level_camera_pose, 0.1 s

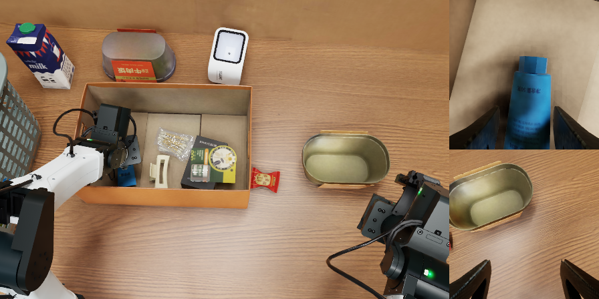R 301 707 151, 22 82 53, 92 1 -39, 60. L -247 894 340, -9 91 39, 98 1 22, 43. Camera 923, 0 93 36, 100 0 0
R575677288522582553592501461060 L438723335491591539598501522043

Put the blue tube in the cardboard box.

R575677288522582552592501461060 L439723337490590542597500523053
